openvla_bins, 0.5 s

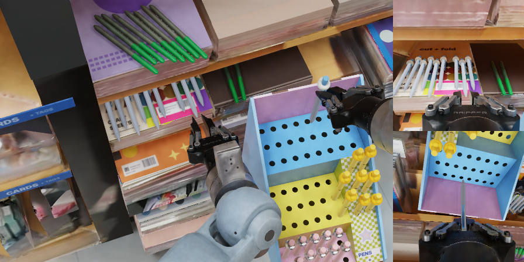R 203 -61 1051, -34 -27 90, -89 41 -21, 9. L 3 -22 1221, -26 -53 81, 96 -26 13, 16. Camera 1162, 0 -46 -89

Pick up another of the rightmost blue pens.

128 124 135 128 128 128 0 127 122 135 123 126 122 39
